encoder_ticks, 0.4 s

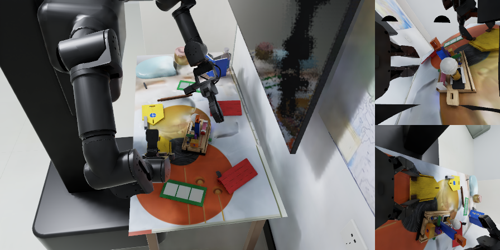R joints -14 -60 84 -102 -13 -3 13, 141 -85 25, 2 70 -71, 100 -4 -1, 82. L joints -75 41 -124 -88 -67 0 15, 424 16 125, 24 -82 -52, 50 56 -66, 26. Camera 194 -895 1032, 7 70 -71, 100 -9 0
1885,1360,3009,884,1900,2013,2194,82,1189,2513,641,1047,1287,2047,2217,26

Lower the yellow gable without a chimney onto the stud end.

1879,1321,3006,815,1891,2044,2192,40,1072,2548,669,1001,1407,1886,2176,28
